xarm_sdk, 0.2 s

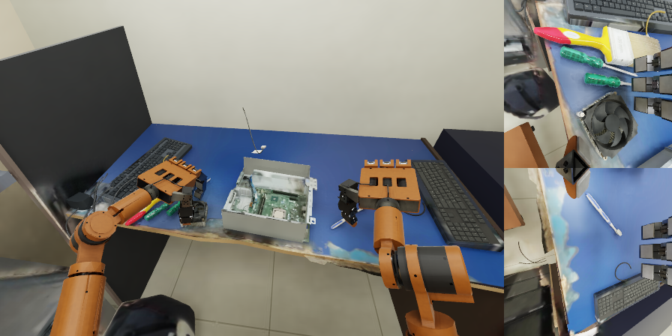R 532 -326 144, -17 -4 -99, -25 97 1, 107, tips -130 -33 146, -217 -156 117, -193 -187 114, -165 -213 102. L 622 222 60, -26 21 -94, 90 42 -15, 102, tips -133 44 140, -196 161 119, -169 190 118, -140 213 107. Base. Camera 82 -3 670, 78 0 -62, -1 -100 -1
right.set_servo_cartesian([532.5, -325.6, 143.7, 179.6, -9.8, -165.5])
right.set_gripper_position(801)
right.move_thumb(-130.0, -33.2, 145.6)
right.move_index(-216.7, -156.2, 116.7)
right.move_middle(-192.8, -187.3, 114.5)
right.move_ring(-165.3, -213.0, 102.0)
left.set_servo_cartesian([621.7, 221.6, 60.0, -170.9, -17.1, 112.2])
left.set_gripper_position(716)
left.move_thumb(-132.5, 44.5, 139.6)
left.move_index(-195.8, 161.4, 118.7)
left.move_middle(-169.0, 189.5, 118.2)
left.move_ring(-140.5, 213.5, 106.6)
base.move(0.0, 0.0, 0.0)

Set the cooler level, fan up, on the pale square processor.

right.set_servo_cartesian([532.3, -325.8, 143.8, 179.6, -9.7, -165.6])
right.set_gripper_position(794)
right.move_thumb(-129.8, -32.6, 146.0)
right.move_index(-216.3, -155.9, 117.0)
right.move_middle(-192.3, -187.0, 114.9)
right.move_ring(-165.1, -212.9, 102.1)
left.set_servo_cartesian([621.5, 221.6, 49.1, -170.9, -17.0, 112.1])
left.set_gripper_position(593)
left.move_thumb(-133.0, 48.3, 137.2)
left.move_index(-179.8, 148.1, 125.0)
left.move_middle(-152.4, 174.4, 124.2)
left.move_ring(-124.0, 197.6, 113.4)
base.move(-0.2, -0.1, 0.0)
